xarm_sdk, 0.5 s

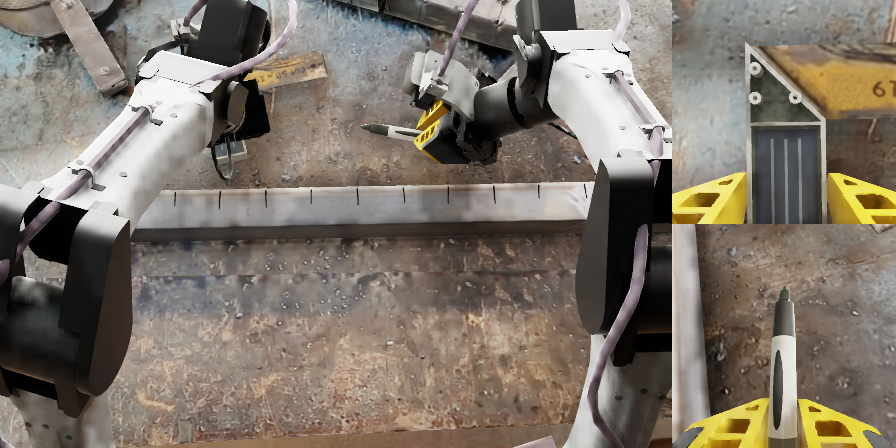R 430 -106 56, 9 69 -72, 98 -21 -7, 13. L 458 134 51, 41 11 -91, 22 -98 -2, 39. Camera 15 -4 857, 36 0 -93, 0 -100 -1
right.set_servo_cartesian([429.9, -105.9, 55.8, -174.1, -43.7, 74.0])
right.set_gripper_position(114)
left.set_servo_cartesian([457.5, 134.1, 50.5, -178.9, -25.1, 12.2])
left.set_gripper_position(357)

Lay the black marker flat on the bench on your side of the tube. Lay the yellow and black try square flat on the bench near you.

right.set_servo_cartesian([378.5, -26.2, 133.9, -146.8, -22.5, 30.7])
right.set_gripper_position(0)
left.set_servo_cartesian([447.4, 188.3, 98.7, -179.0, -26.3, -19.4])
left.set_gripper_position(0)
